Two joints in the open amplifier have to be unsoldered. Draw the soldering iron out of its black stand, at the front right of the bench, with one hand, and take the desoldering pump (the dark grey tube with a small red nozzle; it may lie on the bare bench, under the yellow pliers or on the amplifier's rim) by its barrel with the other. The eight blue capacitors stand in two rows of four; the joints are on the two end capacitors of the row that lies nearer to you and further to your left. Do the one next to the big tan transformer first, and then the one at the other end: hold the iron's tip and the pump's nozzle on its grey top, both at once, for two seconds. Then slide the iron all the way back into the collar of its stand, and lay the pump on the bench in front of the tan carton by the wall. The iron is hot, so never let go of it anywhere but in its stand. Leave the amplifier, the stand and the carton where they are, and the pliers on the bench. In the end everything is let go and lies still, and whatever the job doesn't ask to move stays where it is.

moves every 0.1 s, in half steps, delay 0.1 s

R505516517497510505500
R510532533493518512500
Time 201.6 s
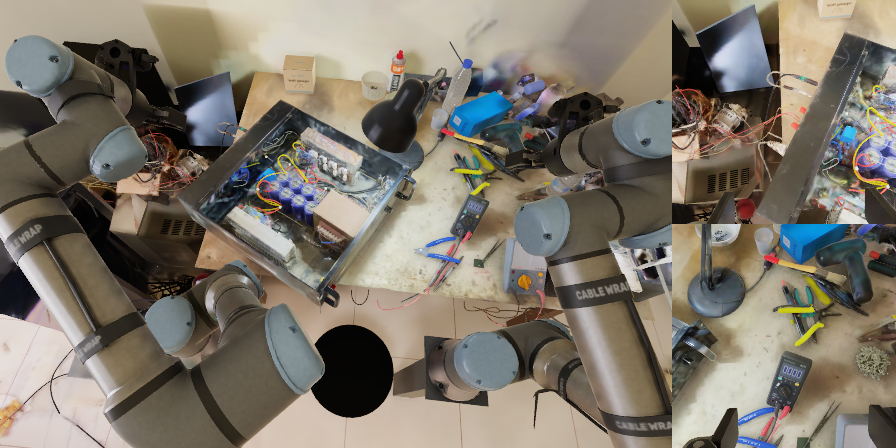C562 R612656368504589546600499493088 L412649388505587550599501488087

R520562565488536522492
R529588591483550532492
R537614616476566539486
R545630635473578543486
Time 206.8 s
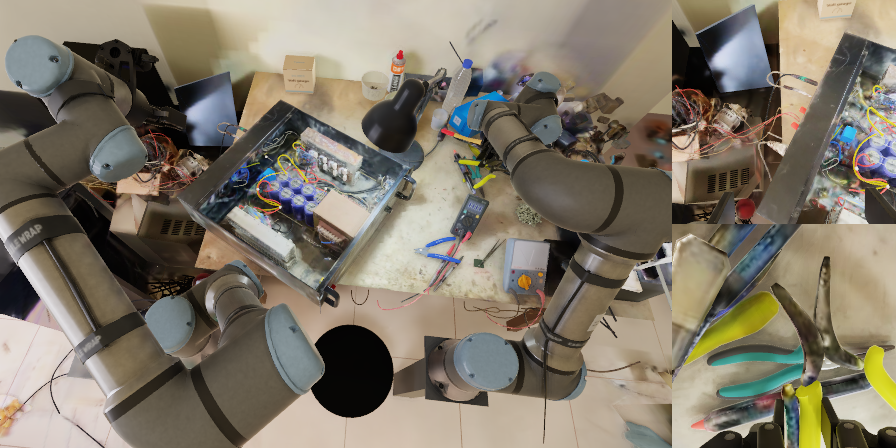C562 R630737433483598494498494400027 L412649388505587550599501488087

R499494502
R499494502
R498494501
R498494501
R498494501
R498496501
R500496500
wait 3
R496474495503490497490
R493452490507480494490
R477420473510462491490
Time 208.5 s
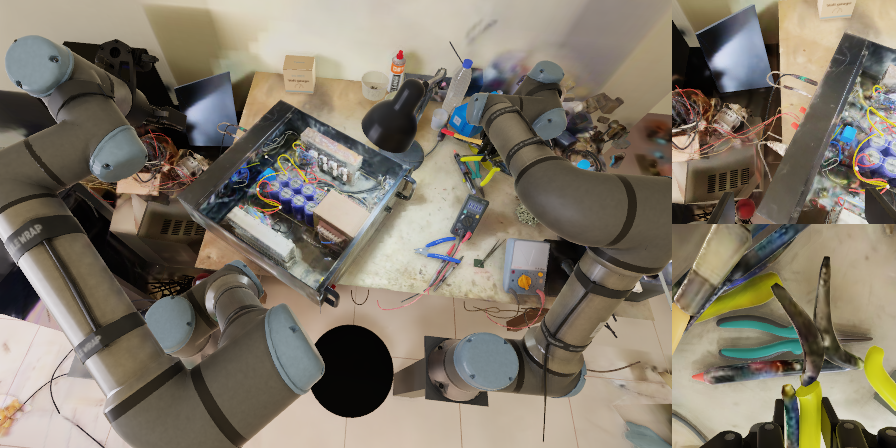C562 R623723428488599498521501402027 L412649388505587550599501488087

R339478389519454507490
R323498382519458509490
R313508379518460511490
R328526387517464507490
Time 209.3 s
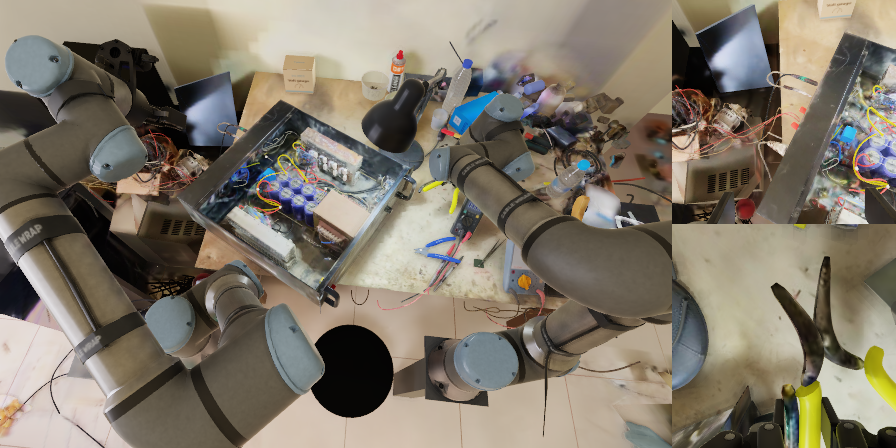C562 R586726404484599506551513415027 L412649388505587550599501488087

R485642465490490467490
R499632475491494471490
R503616482493496475490
R505592488495496483490
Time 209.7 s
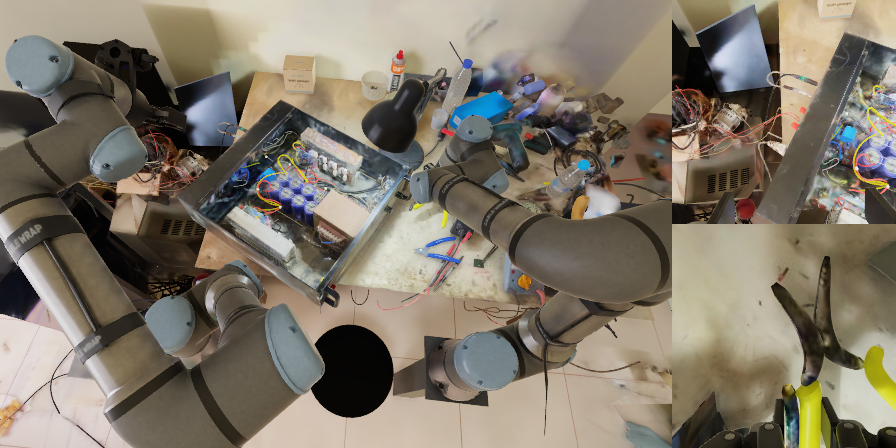C562 R584741400496600503555505417027 L412649388505587550599501488087

R503574491497498489490
R503550495498498492490
R503532495
R501520498
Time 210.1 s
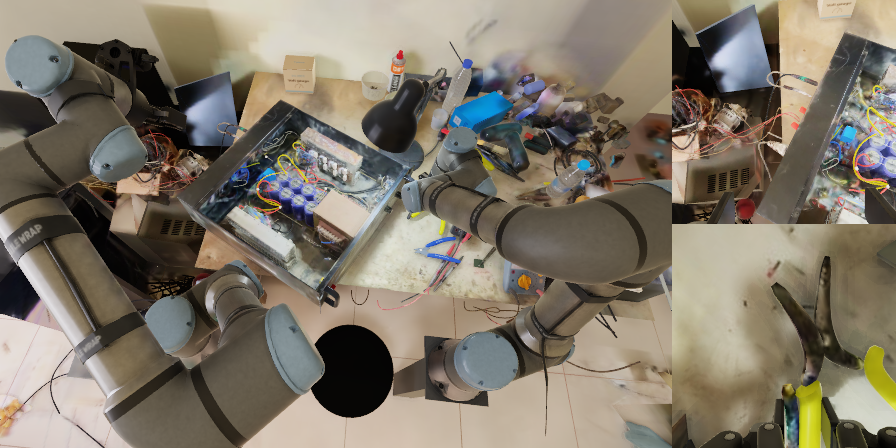C562 R585749399500600502556501417027 L412649388505587550599501488087

R501512498
R501508498
R501506498
R501506498
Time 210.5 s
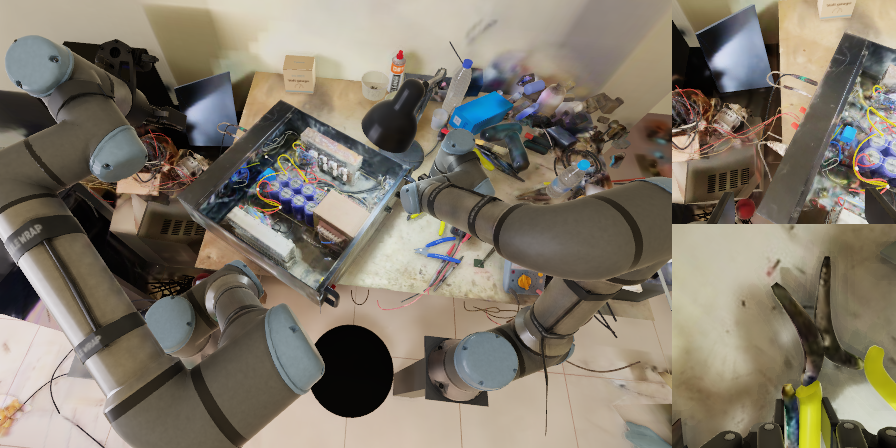C562 R585750399501600502556501417027 L412649388505587550599501488087

R501506498
R501504498
hold
hold
hold
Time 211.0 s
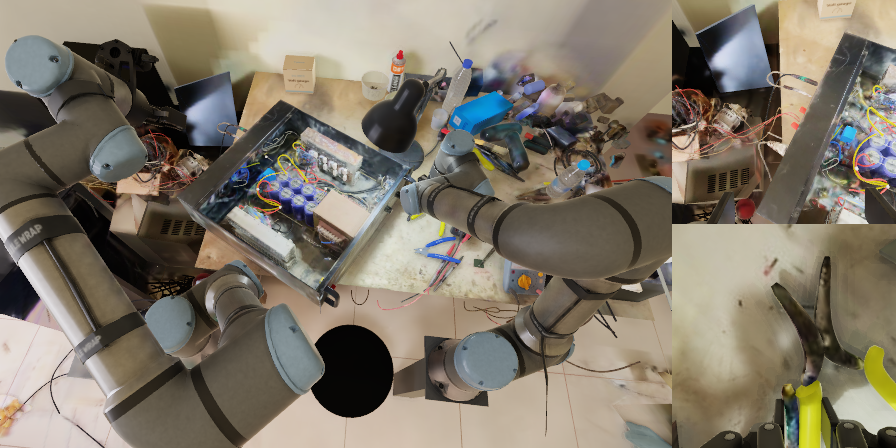C562 R585751399501600501556500417027 L412649388505587550599501488087

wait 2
R500500500501500502519
R500502500501500502519
R500502500501500502519
R500502500500500500519
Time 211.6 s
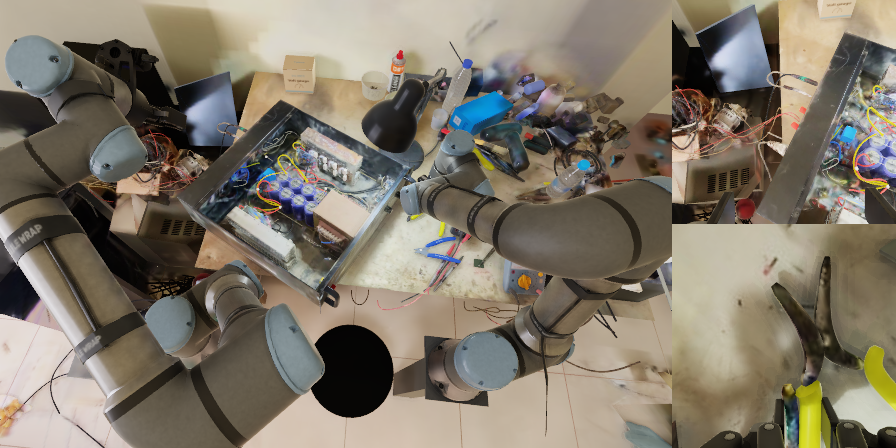C562 R585751399501600501556501417030 L412649388505587550599501488087

R500484500500500500516
R501466502500498500500
R507438508506480500500
R511414522513462502500
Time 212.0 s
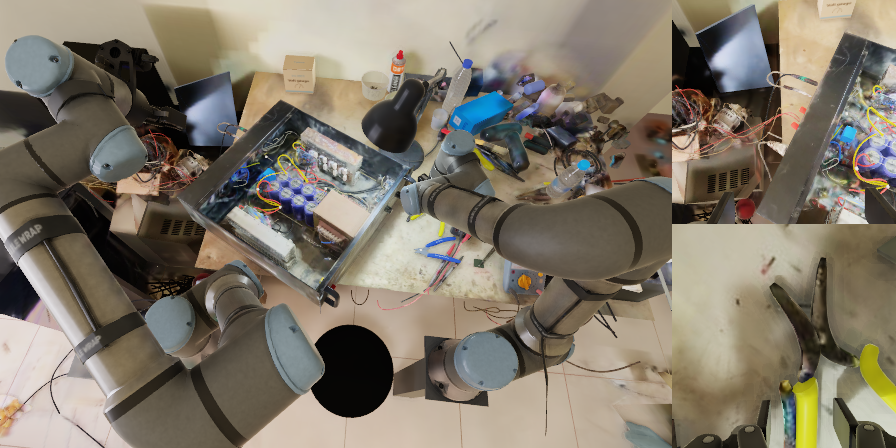C562 R585749399501600501557501418046 L412649388505587550599501488087

R535414540518442499500
R557420556522426496500
R589430580525410486495
R614436602527396479495
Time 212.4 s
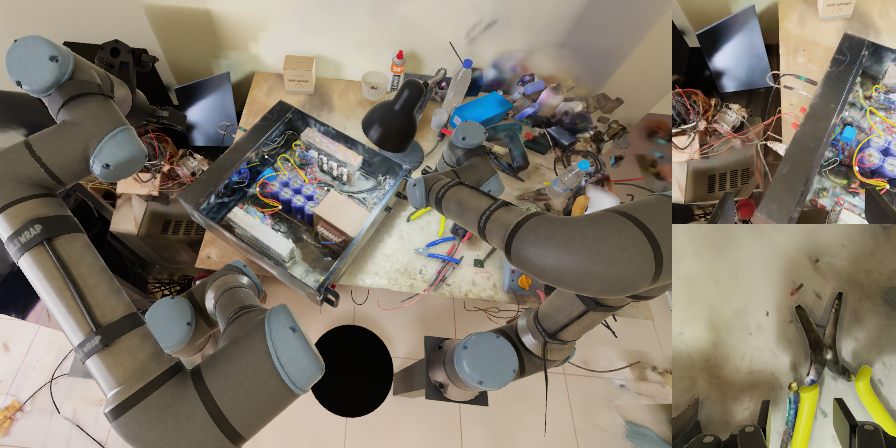C562 R589739403500600509576505435046 L412649388505587550599501488087

R635440616529386471492
R648444625529380464492
R646462617522382462493
R641480608518388461495
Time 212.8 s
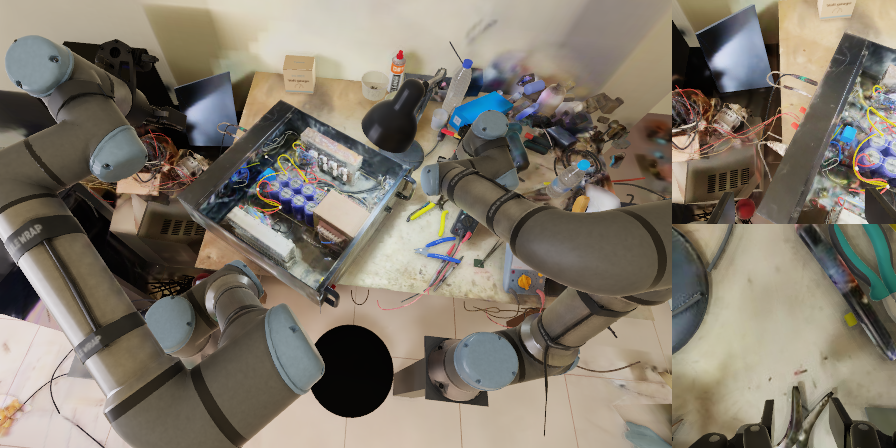C562 R605733417504597522598500478039 L412649388505587550599501488087

R620500585509406466500
R599516566504424472500
R569518542501448481500
R543514527500468487500
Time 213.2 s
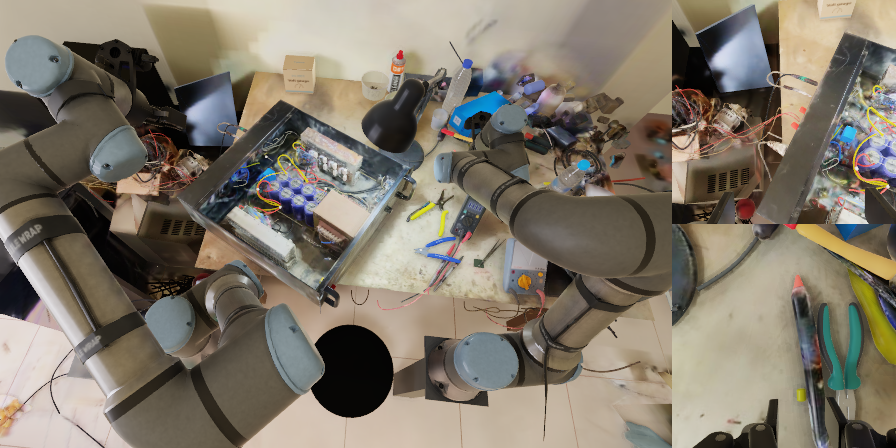C562 R619733427508596528598487516036 L412649388505587550599501488087

R523508514500482494500
R513504509501492496500
R506500505
R503500503
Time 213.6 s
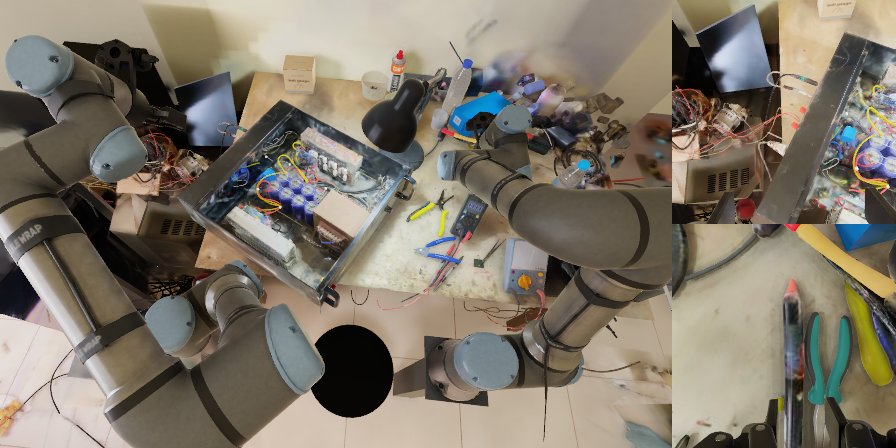C562 R622734428509595529596484523036 L412649388505587550599501488087

hold
hold
hold
R498522509493502492500
R497544518485504484500
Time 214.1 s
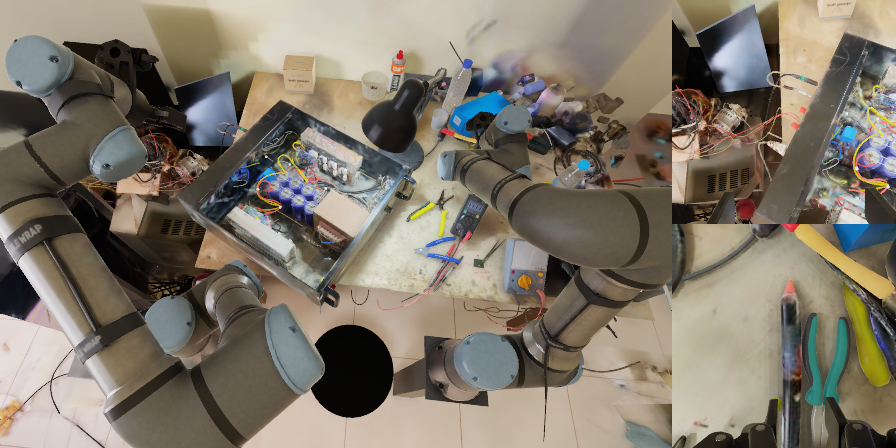C562 R622734429509595529596484523036 L412649388505587550599501488087

R499570523481504479500
R502588527478506475500
R504584522484504480500
R505572517489502484500
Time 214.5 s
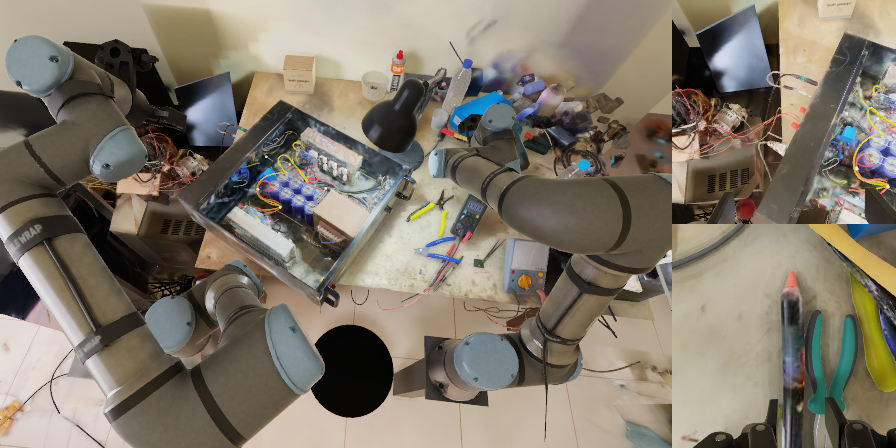C562 R622744432519596520594476523036 L412649388505587550599501488087

R506558513493502492500
R505546509
R504530507
R504520505
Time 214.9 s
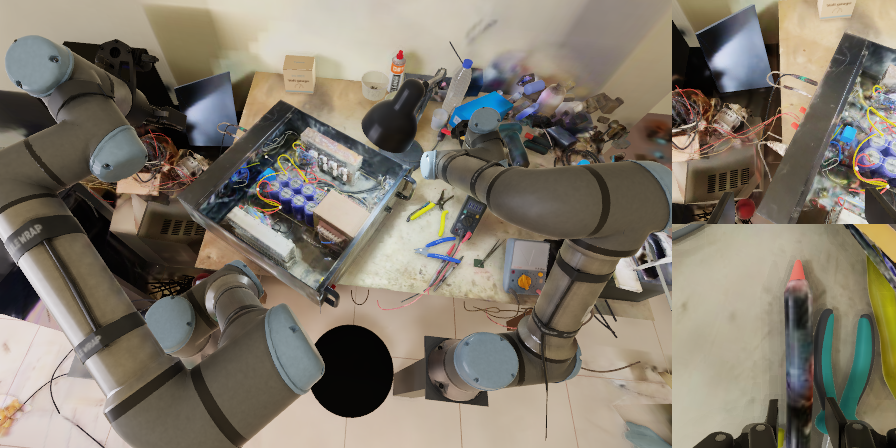C562 R622750433522596518594474523036 L412649388505587550599501488087

R501510504500500500465
R501506502500500500465
R501502502500500500465
hold
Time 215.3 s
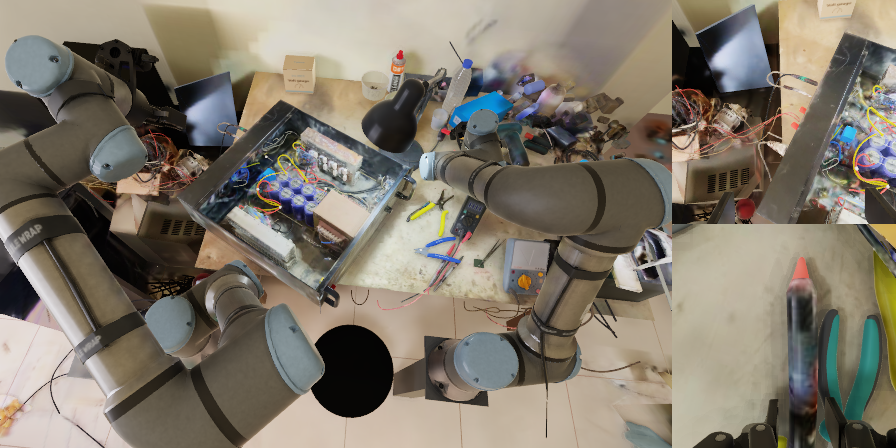C562 R622751433522596518594474523023 L412649388505587550599501488087

R502500501500500500478
R502500501500500500480
R502500499500500500480
R502500499500500500480
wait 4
R500500500
R500498500
R498484499
R495470497
R497442497498500509490
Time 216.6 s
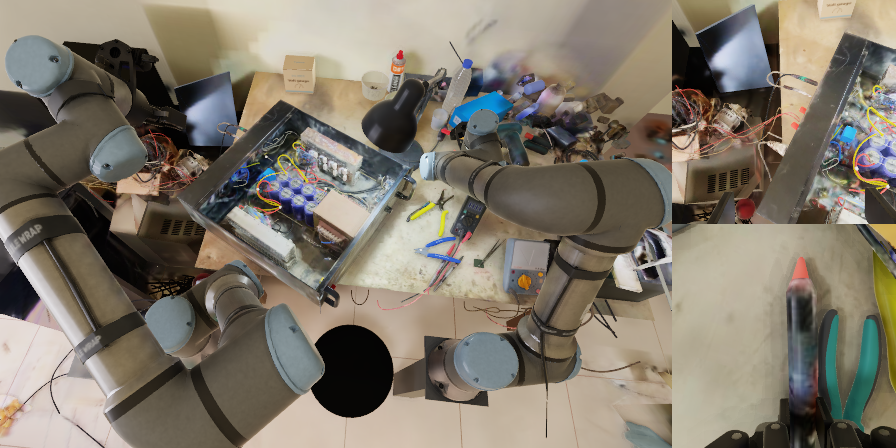C562 R623751433522596517594474523021 L412649388505587550599501488087

R496418501497500518490
R497410503496500522490
R499410504495500525490
R499432504497500518490
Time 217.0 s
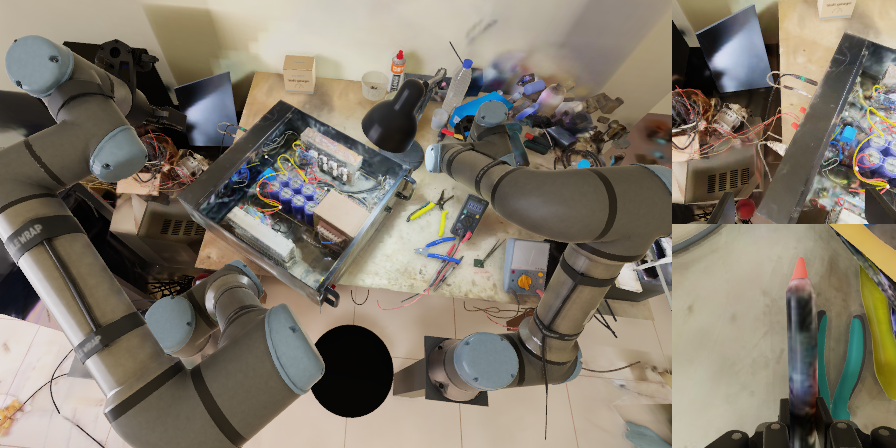C562 R622742432516598516595481523021 L412649388505587550599501488087

R499452504498500513490
R499470502500500506490
R499482502
R499488502
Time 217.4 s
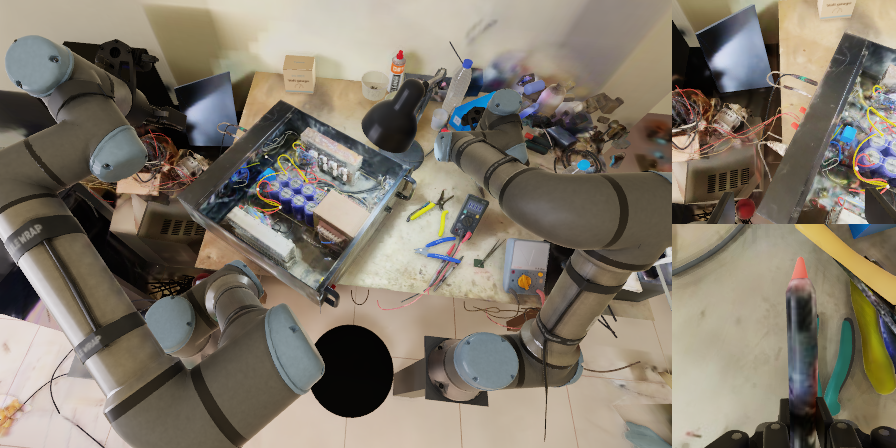C562 R623737433511598515596486523021 L412649388505587550599501488087

R499492502
R499492502
R499494502
R499496502
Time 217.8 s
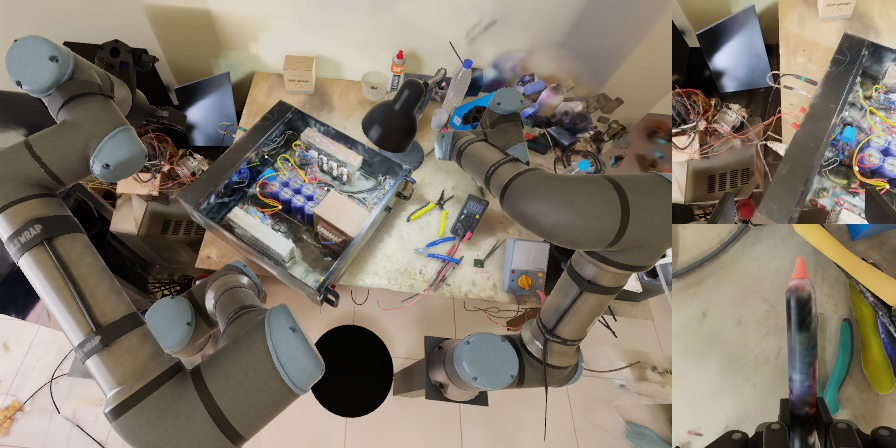C562 R622737433511598515596486523021 L412649388505587550599501488087

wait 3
R501482483500502500490
R500466466500504500490
R501436433500510500490
R500412402498514501490
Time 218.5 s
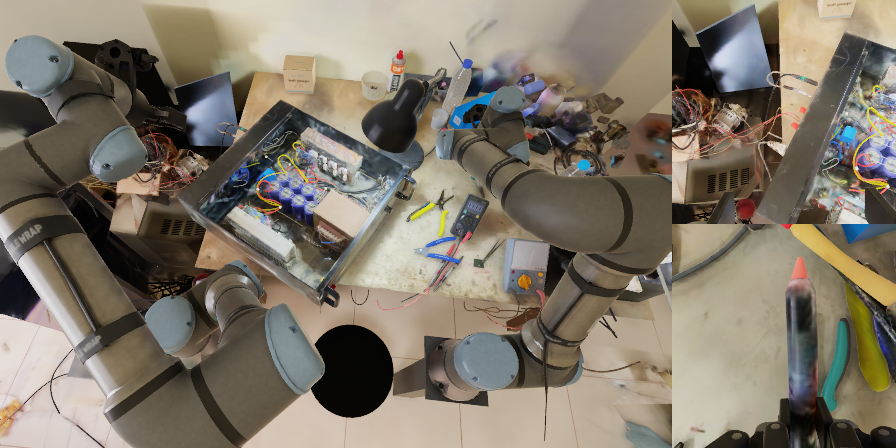C562 R622733431511598515596486522021 L412649388505587550599501488087

R480406372499522502490
R461406349499528502490
R426440338499536502490
R398472332499542502490
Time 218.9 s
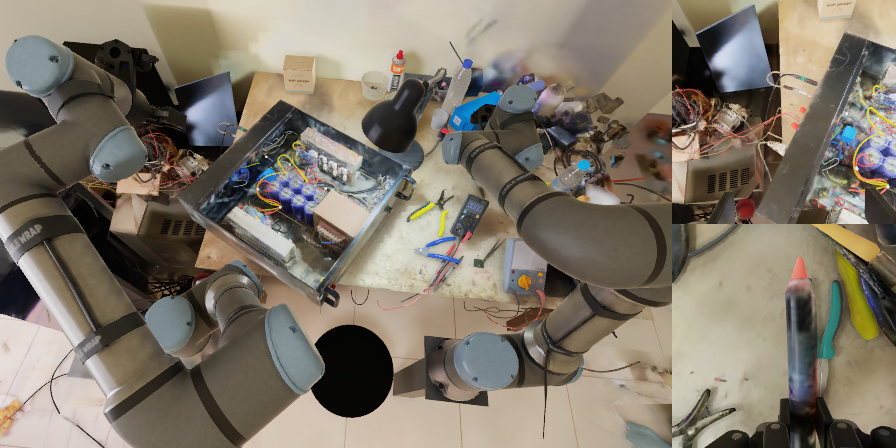C562 R618721413511598514599487511021 L412649388505587550599501488087

R373508335498548501490
R358532340498550501490
R348548343498552501490
R345558346498552501490
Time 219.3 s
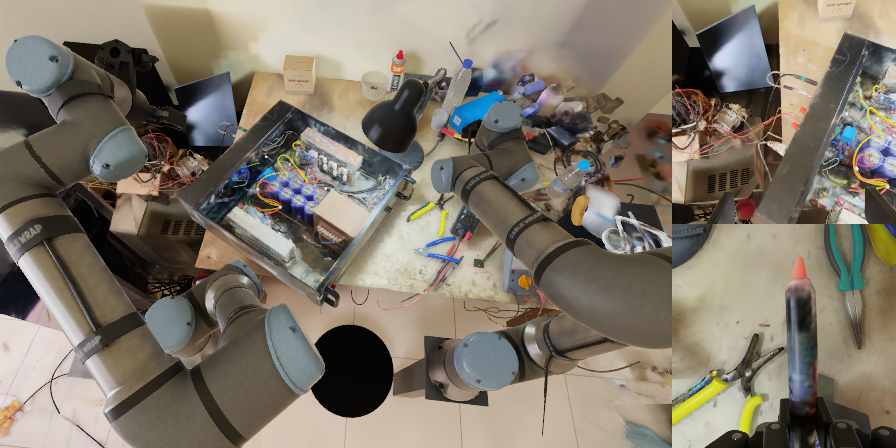C562 R603722396513599511599488493021 L412649388505587550599501488087

R347564352498546501490
R353570356500542500490
R362574366499534498490
R370576374499528498490
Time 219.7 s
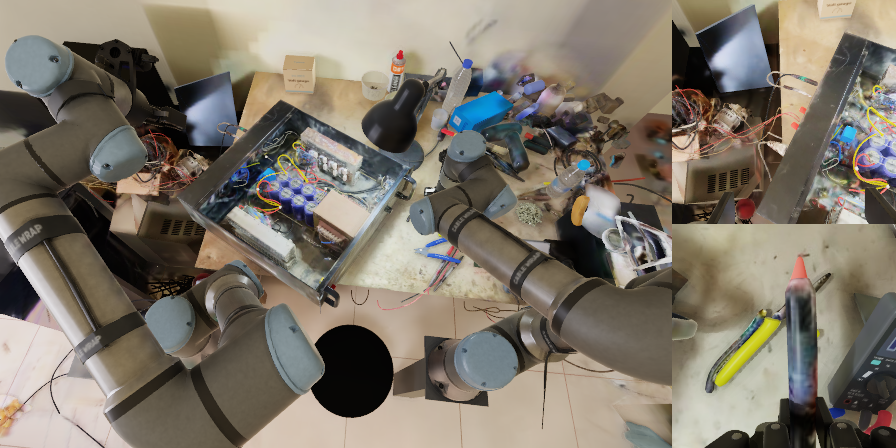C562 R584730379514599508596488474021 L412649388505587550599501488087

R377580382499522498490
R381582388499516498490
R389580395500512500490
R395578402500510500490
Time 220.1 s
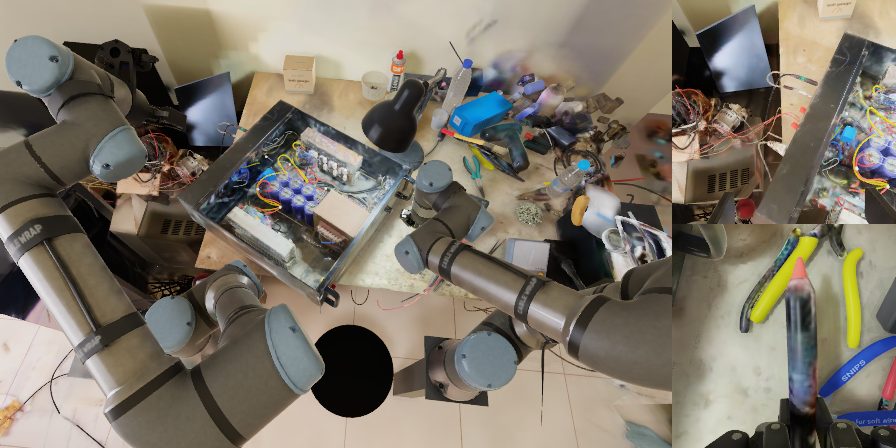C562 R569739365515599506593488466021 L412649388505587550599501488087

R418568420500508500490
R436560440
R459552460
R476548476
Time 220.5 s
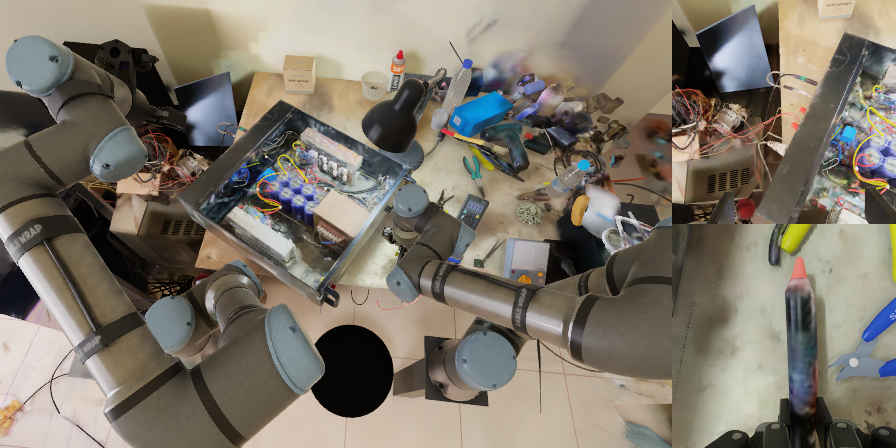C562 R559747357515599506592488463021 L412649388505587550599501488087

R487536485
R495524491
R498516494
R501510496
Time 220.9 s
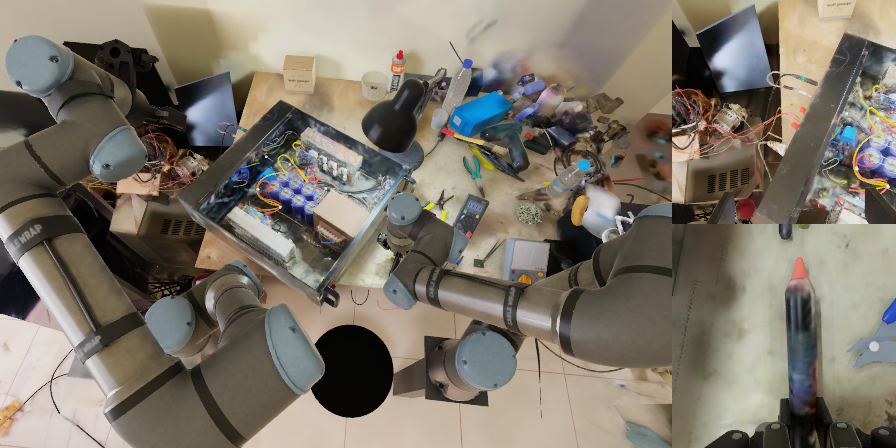C562 R557750355515599506592488463021 L412649388505587550599501488087

R501506498
R501504498
R503504497
R503504497
R503504497
R503504497
R503504497
R501504498
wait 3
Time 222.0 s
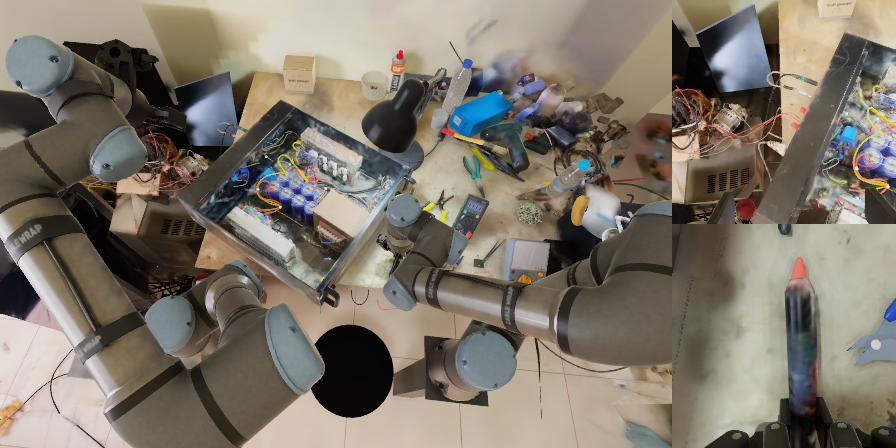C562 R557751355515599506592488463021 L412649388505587550599501488087

hold
R500502500500500500516 L519508494
R500502500500500500516 L538518489500502500500
R500502500500500500516 L577534477500504500494
R500502500500500500516 L607548468500506500494
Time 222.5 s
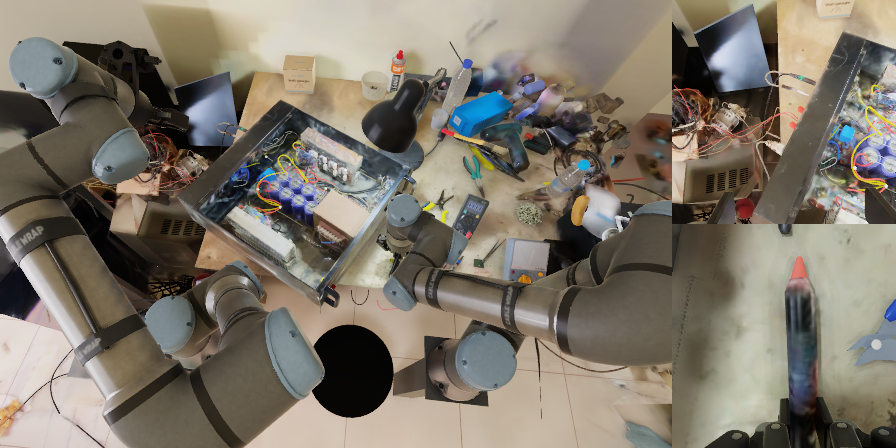C562 R557751355515599506592488463031 L417651387505587550599501487087

R500486500500500500511 L640562458500508500490
R498468501 L661574452500510500490
R507446496501496498500 L676580447502510499489
R515426493503494497500 L684584445502510499491
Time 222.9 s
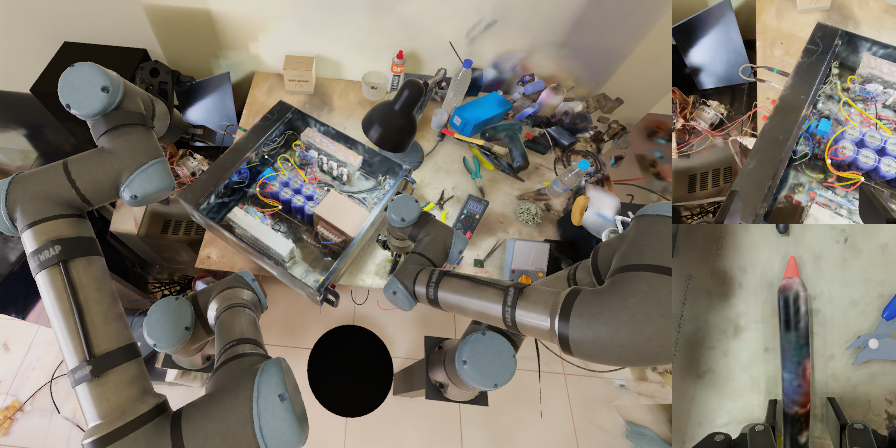C562 R558748354516599506592487463037 L435659382507587550599501484078

R540408486507490494500 L689584441501510498490
R563394479508486491500 L691586441501510498491
R601400468509484489500 L693586440501510498490
R632410458509484489500 L693588440501510498492
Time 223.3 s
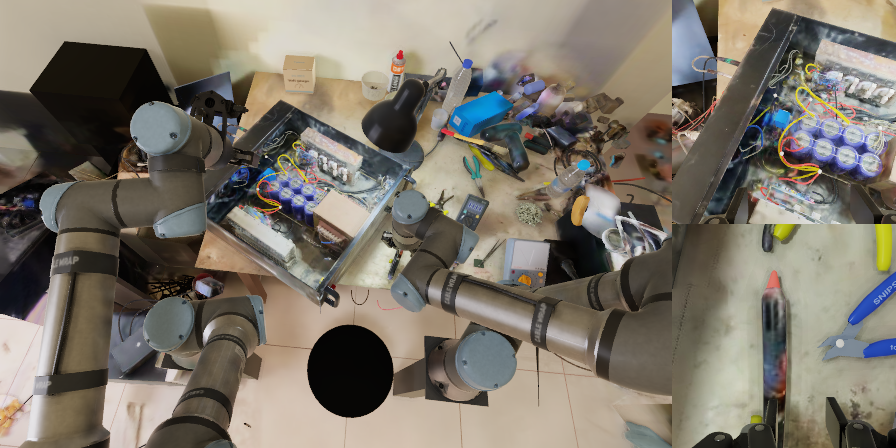C562 R563738352518598509593486467037 L455668376509586550598501480070

R660424450509484489500 L693588440502510499489
R683436443507484489500 L693588440502510499491
R695444439507486489500 L693588440502510499489
R701446438507486489500 L695588439502512499491
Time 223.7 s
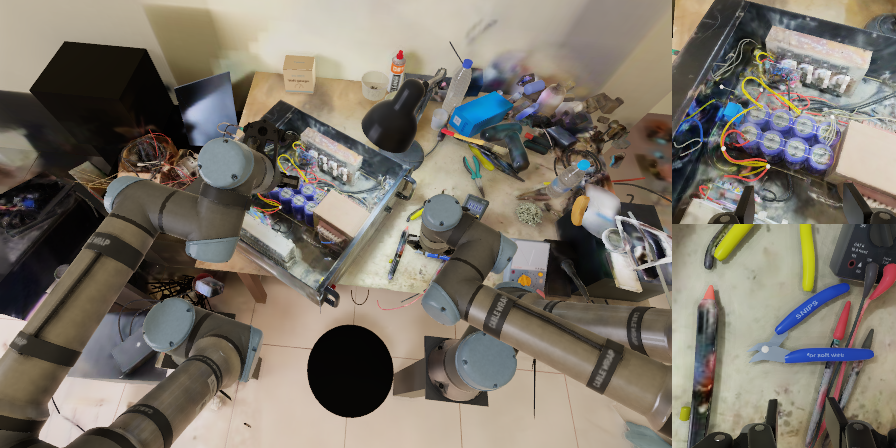C562 R582729347522597514595483472037 L478679369512586550597500476060

R702448437507486488500 L694588438502512499490
R702448437507486488500 L694590438502512499491
R702448435507486488505 L692590438502510499490
R704448435507486488505 L693590440502510499491
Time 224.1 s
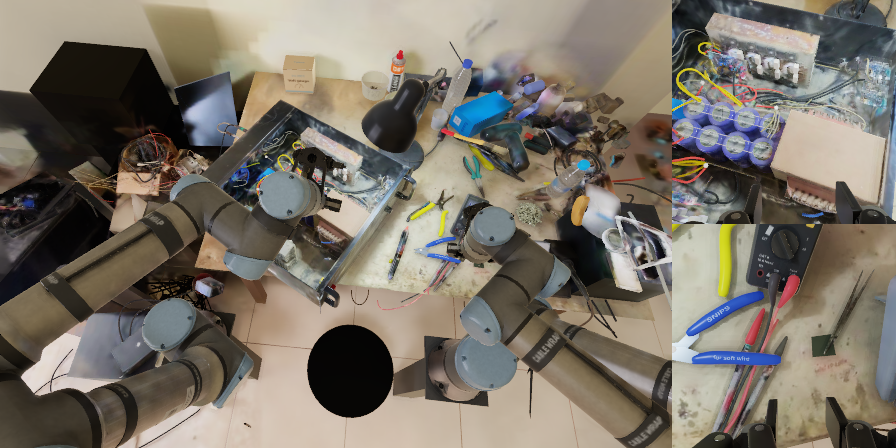C562 R607723339525595518595479478037 L502689362515586549596500471051

R703446433507486488505 L690596443501510498490
R703446433507486488505 L688602446501510498492
R702448435507486488500 L680614452501508498493
R702450435507488488500 L671622457502508499494
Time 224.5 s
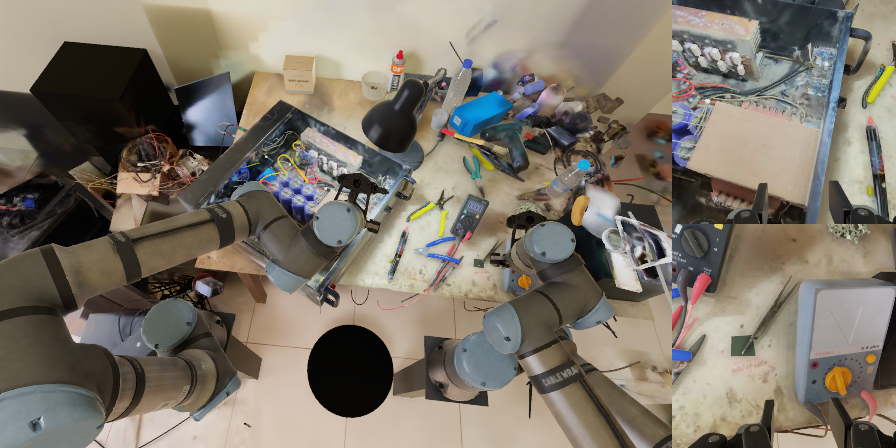C562 R631716332528593522595476483042 L525701356517585549594500467043

R691456441505490488500 L657632466502506499500
R682462445503490491500 L646640471502506499500
R652468457503492491500 L627642479
R628474466502494493500 L614642483
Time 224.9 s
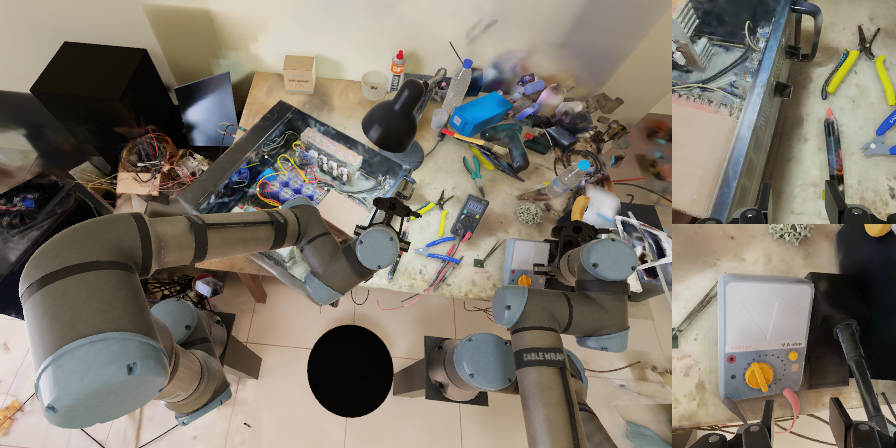C562 R653712326531592525595472486042 L543717352519585549594500465040

R587482476503496495500 L591624489
R554488486 L571604493
R531492493 L547572496
R516494497 L529546498
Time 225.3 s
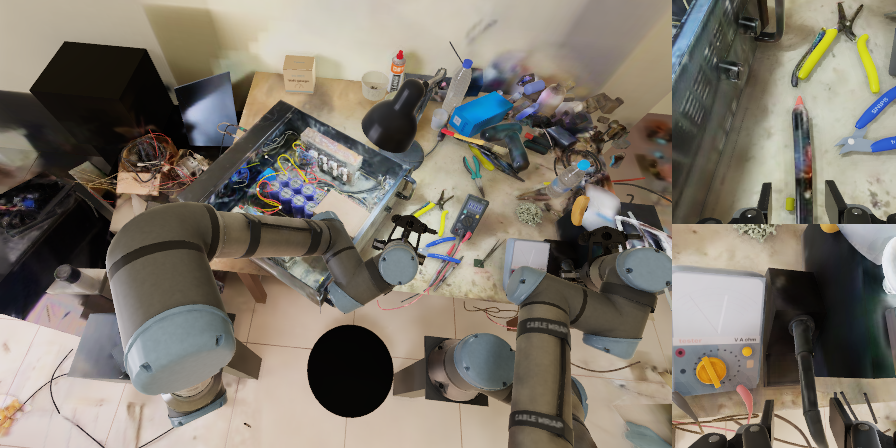C562 R663710323532591526595470488042 L554731351519585549593500464040

R508496500 L516526499
R504496501 L508512500
R502496501 L504506499
R502496501
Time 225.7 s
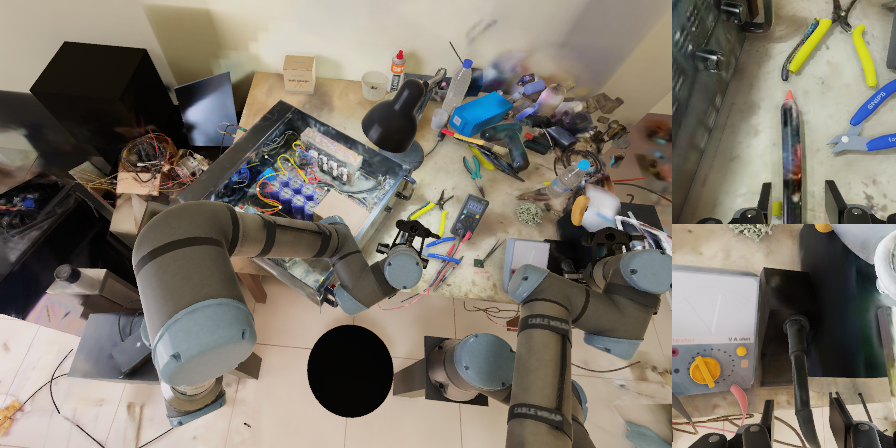C562 R664710323532591526595470488042 L556734351519585549593500464040

R502496499
L498496501
L498496501
L498496501
L498496501
L498496501
L498496501
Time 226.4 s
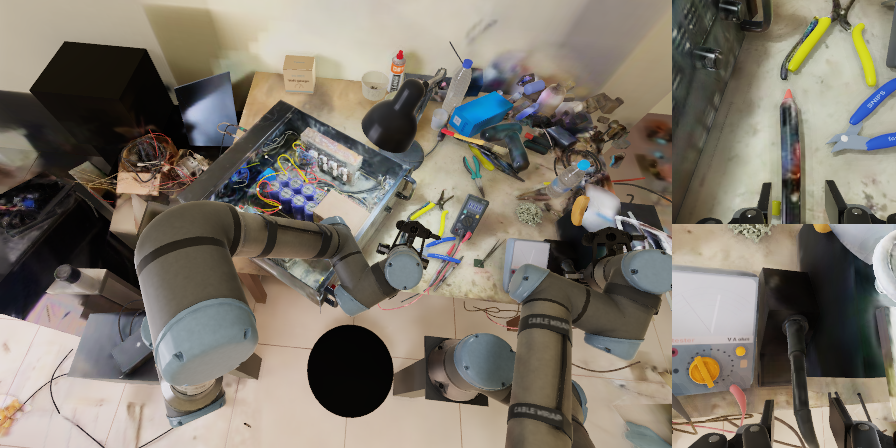C562 R664710323532591527595470488042 L556734351519585549593500464040

hold
hold
hold
hold
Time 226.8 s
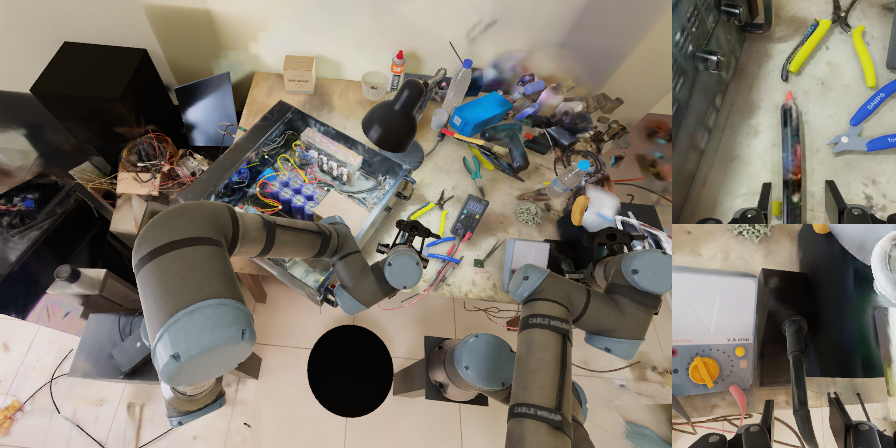C562 R664709323532591527595470488042 L556734351519585549593500464040

hold
R508520506 L503518511496500501500
R516540512 L507534523492500502500
R524562518 L511562538490498503500
R527578519 L517584551490498503500
R527580519 L517588551492498502500
R526578517 L517586549
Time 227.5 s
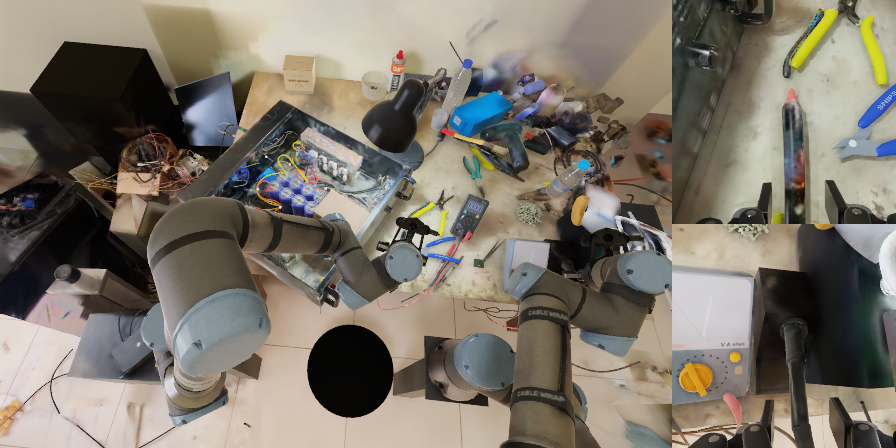C562 R667716325532591527595470488042 L557741355518587546593500464040

R524572516 L514574540
R522568516 L512562534
R516552512498498501460 L509544524500500500460
R511540507498498501460 L507530517500500500460
